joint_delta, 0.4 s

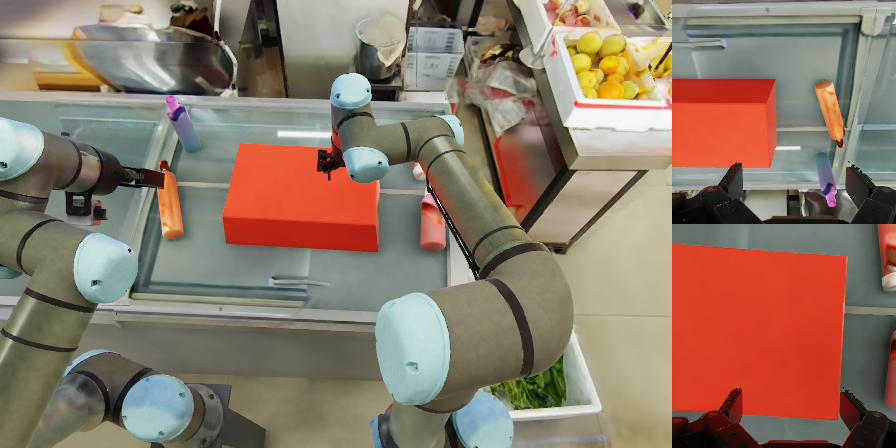R joints 105 -79 92 -111 -92 -167, 550 -38 253, 15 1 -99, 4 -100 0, 85. L joints 72 -127 111 -104 -83 -14, 372 366 439, 51 -2 -86, 3 100 -1, 87. Camera -90 -43 1056, 53 3 -85, 5 -100 0

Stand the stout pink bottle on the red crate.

R342655406642495386499
